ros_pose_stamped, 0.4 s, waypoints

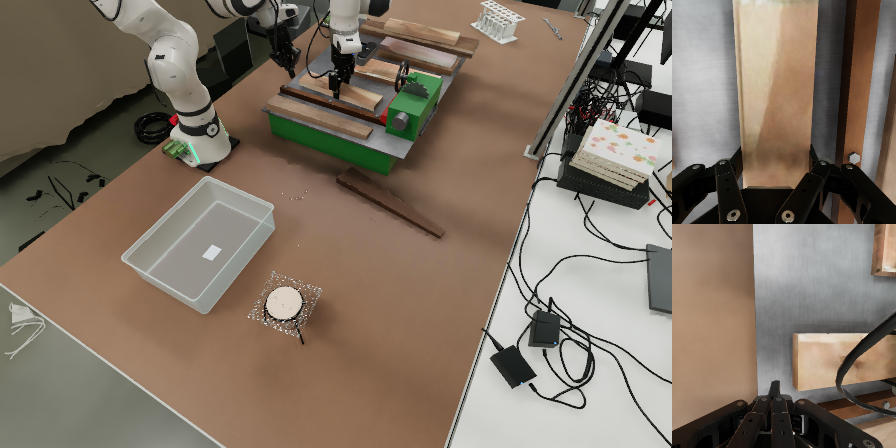R 125 -176 143, 29 -1 -96, 96 2 29, 0. L 310 -150 115, -2 -3 -100, 1 -100 3, 71. Camera 862 -1145 868, -30 52 -80, 87 49 -1
right_pose: {position: {x: 0.1251, y: -0.1763, z: 0.1432}, orientation: {x: 0.691, y: 0.707, z: 0.099, w: 0.111}}
right_gripper: {position: 0.0000}
left_pose: {position: {x: 0.3103, y: -0.1501, z: 0.1151}, orientation: {x: 1.000, y: 0.004, z: -0.011, w: 0.016}}
left_gripper: {position: 0.0713}

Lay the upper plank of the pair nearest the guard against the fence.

right_pose: {position: {x: 0.1303, y: -0.1744, z: 0.1245}, orientation: {x: 0.695, y: 0.702, z: 0.110, w: 0.111}}
right_gripper: {position: 0.0003}
left_pose: {position: {x: 0.3123, y: -0.1437, z: 0.1119}, orientation: {x: 0.999, y: 0.013, z: -0.001, w: 0.047}}
left_gripper: {position: 0.0877}
